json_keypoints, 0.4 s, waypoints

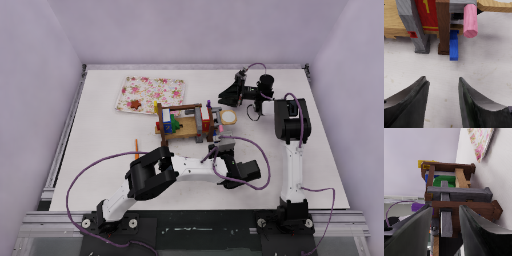R 487 -105 106, 13 99 -2, 8 -3 -100, 33. L 256 -75 86, 94 18 -30, 19 -98 1, 40. Camera -189 24 952, 53 -1 -85, 0 -100 0
{"right": {"points": [471.7, -224.3, 108.6, 485.2, -104.5, 132.8, 489.4, -106.2, 79.5]}, "left": {"points": [143.4, -96.4, 122.1, 261.5, -104.3, 86.3, 250.1, -45.4, 85.8]}}

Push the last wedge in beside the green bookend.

{"right": {"points": [486.1, -204.1, 148.2, 492.2, -83.1, 169.1, 509.8, -87.2, 118.5]}, "left": {"points": [146.4, -10.5, 167.6, 251.5, -11.4, 102.4, 240.1, 46.8, 110.6]}}
